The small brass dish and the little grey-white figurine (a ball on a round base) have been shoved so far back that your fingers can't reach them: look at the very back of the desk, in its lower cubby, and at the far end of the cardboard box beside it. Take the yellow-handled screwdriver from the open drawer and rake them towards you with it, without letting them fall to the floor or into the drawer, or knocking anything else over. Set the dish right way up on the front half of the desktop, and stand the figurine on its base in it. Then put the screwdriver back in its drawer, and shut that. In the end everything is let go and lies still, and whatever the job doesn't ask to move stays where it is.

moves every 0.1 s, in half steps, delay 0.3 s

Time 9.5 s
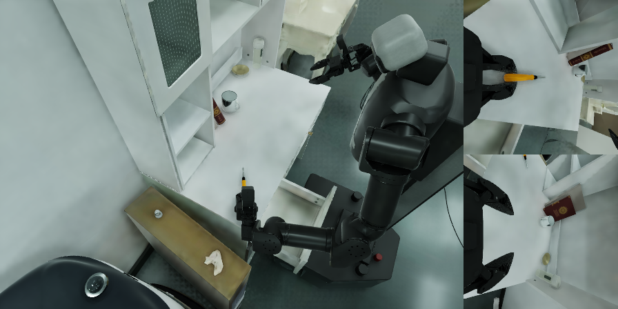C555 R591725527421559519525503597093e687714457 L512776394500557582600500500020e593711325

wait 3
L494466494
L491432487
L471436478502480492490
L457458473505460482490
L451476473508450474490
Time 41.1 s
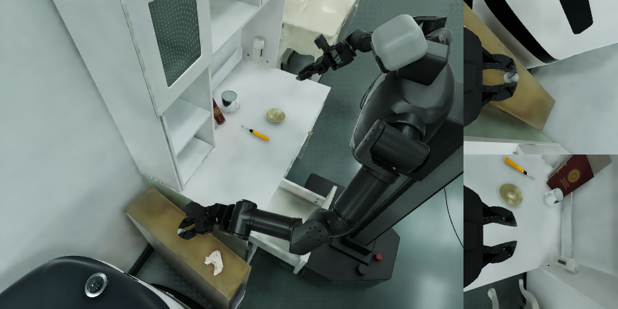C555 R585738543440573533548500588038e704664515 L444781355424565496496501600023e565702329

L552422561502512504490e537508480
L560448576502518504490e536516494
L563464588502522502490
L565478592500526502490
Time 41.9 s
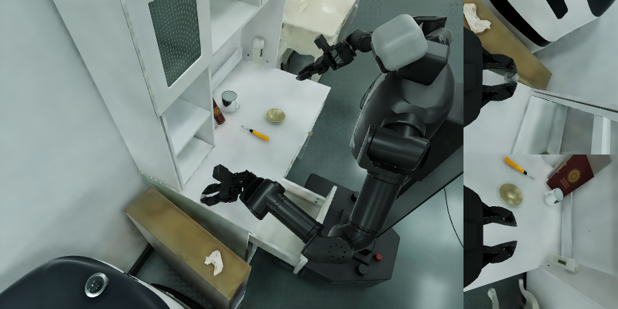C555 R585738543440573533548500588038e704664515 L471758385425565514519500598023e578703318

L568488606504528502490
L570490602502528500490
L568488606502530500490
L564486606502530502490
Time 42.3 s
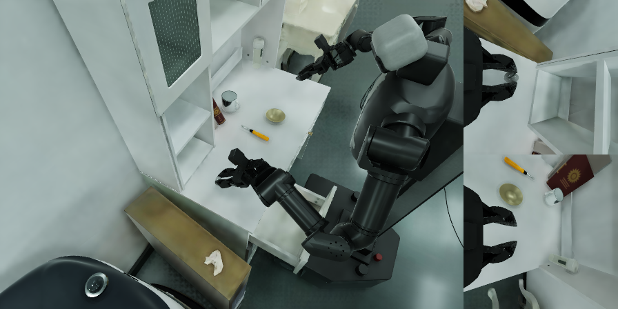C555 R585738543440573533548500588038e704664515 L484757403429565527536500593023e580705320

L568488606502528502490e498520540
L570486606502528502490e499522546
L570486606502528500490
L566486604502530502490
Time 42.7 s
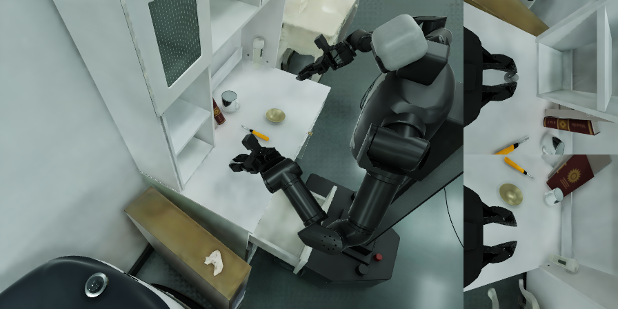C555 R585738543440573533548500588038e704664515 L499757424436565541555500584023e579707325

L568486606502530502490
L568488604502528500490e492516560
L568488604502528500490e494516564
L568488604502528500490
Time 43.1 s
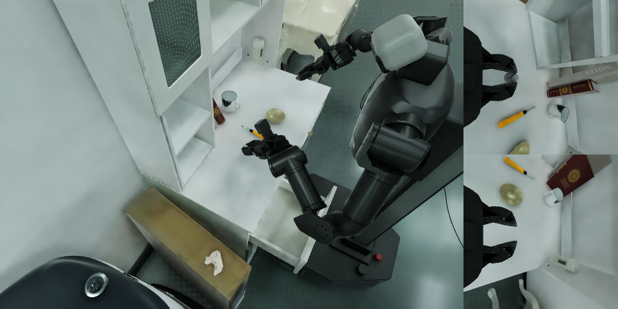C555 R585738543440573533548500588038e704664515 L515756445446565554571500571023e577710334

L568490604502528502490
L566492602502528502490
L568494602500528500490
L562500602500524502490e493500582
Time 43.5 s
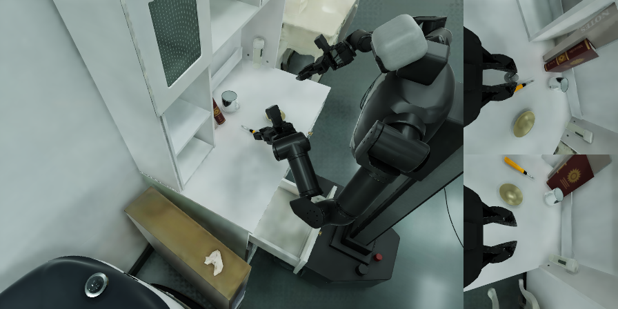C555 R585738543440573533548500588038e704664515 L530755466459565564584500555023e575713346

L560504604502520502490e501498584
L564516604500516500490
L558520606500512500490
L549520593500510500490
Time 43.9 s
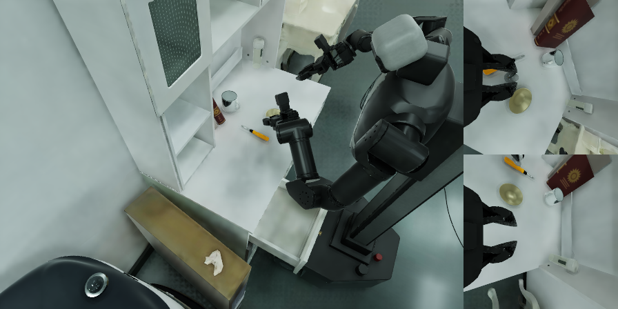C555 R585738543440573533548500588038e704664515 L544755487471564571592500538023e573713361

L540518576500508500490
L518508541
L501498514e487492509
L490496501e484494499
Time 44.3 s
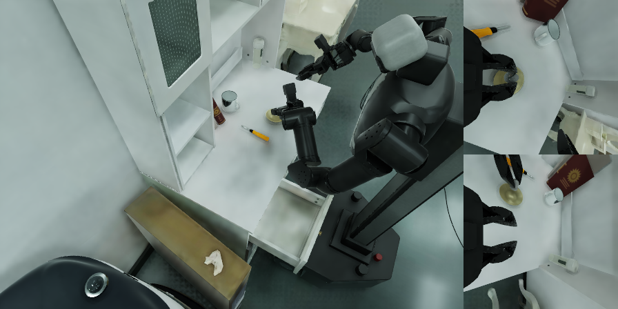C555 R585738543440573533548500588038e704664515 L556760506477565573595499530023e575711377

L486496499
L490498499
L490496501
L492496502
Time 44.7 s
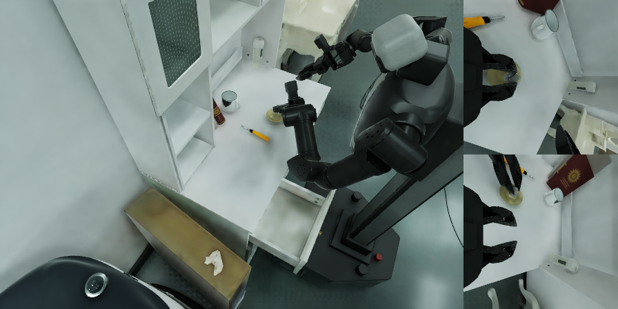C555 R585738543440573533548500588038e704664515 L559761509479565573596499529023e575710381

L496498500
hold
hold
hold
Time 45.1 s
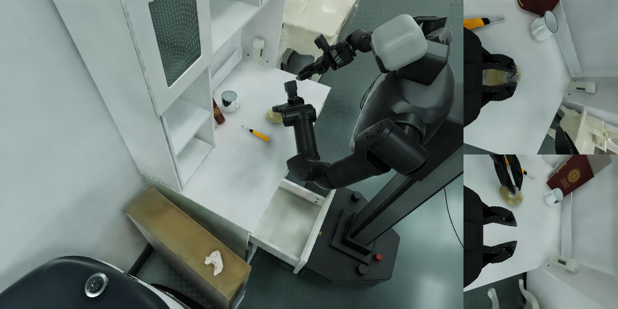C555 R585738543440573533548500588038e704664515 L558760509478565573596500529023e574710381

hold
L498526498
L496554496
L499566488
L505556490
L504528496e490496497
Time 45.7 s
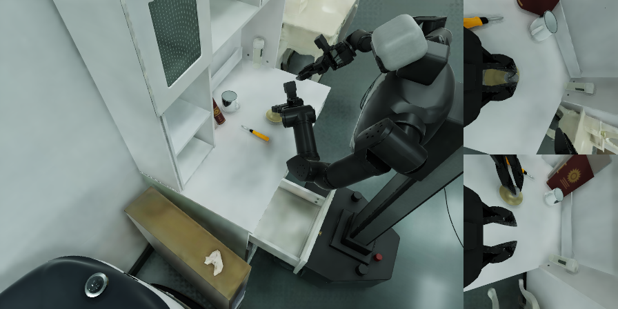C555 R585738543440573533548500588038e704664515 L557763510478563574596499529023e574710381

L506512496e488496497
hold
hold
hold
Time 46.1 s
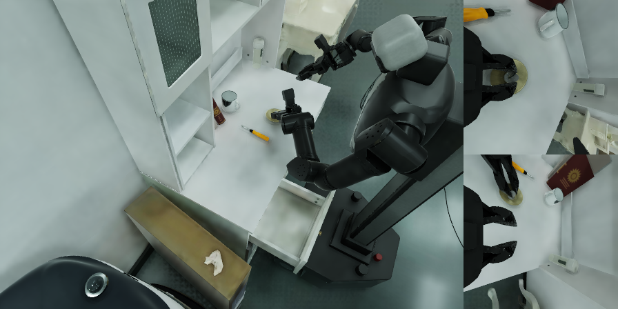C555 R585738543440573533548500588038e704664515 L557771509478565573596499530023e574710380

hold
L500500500500500502509
hold
hold
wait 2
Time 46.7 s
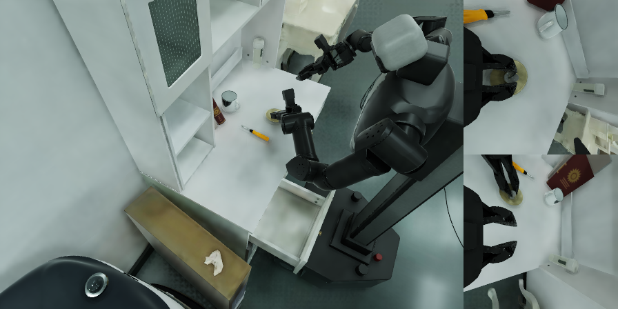C555 R585738543440573533548500588038e704664515 L557771508478564573596500529024e574710380

L502496496500500500518
L502490494500500500518
L507476478500500498514
L508462466500498498505
L492462457494486496500e492504473
